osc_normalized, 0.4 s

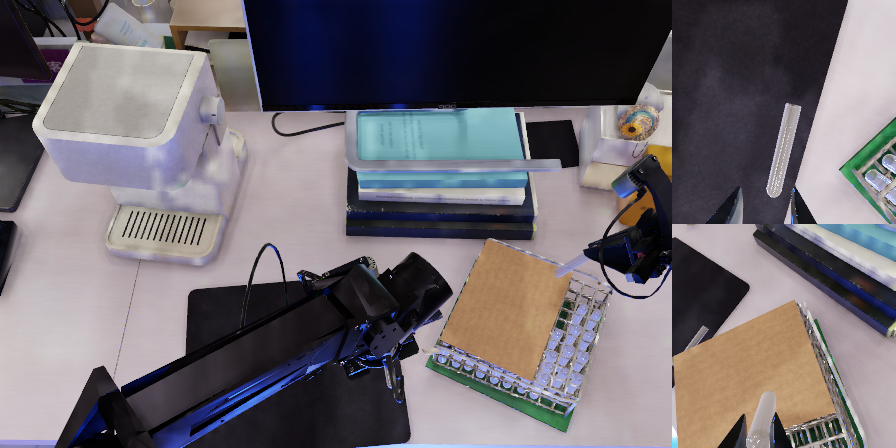R 407 -279 185, 30 69 -66, 70 -63 -35, 10. L 324 -17 77, 29 -4 -96, 36 -92 15, 22. Camera 3 -1 866, 54 4 -84, 2 -100 -4

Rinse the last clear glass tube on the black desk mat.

[0.042, -0.105, -0.072, -0.239, -0.058, 0.183, 0.89, -0.012, -0.028, -0.058, -0.011, 0.003, -0.167, 0.52]
